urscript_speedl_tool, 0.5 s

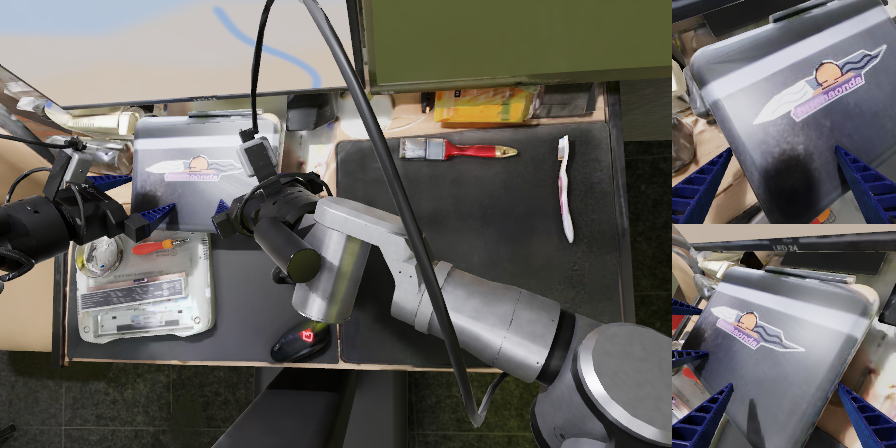R -221 614 103, -60 67 43, 79 41 46, 103. L -412 627 104, 42 79 45, 85 -16 -51, 103. Camera 710, -14 99 7, 99 14 0

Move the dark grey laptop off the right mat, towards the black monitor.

speedl(in_tool([0.028, 0.037, 0.028, 0.02, -0.01, -0.02]), a=5) # right
rq_move(0) # right
speedl(in_tool([0.028, -0.020, 0.039, 0.02, 0.00, -0.02]), a=5) # left
rq_move(0) # left
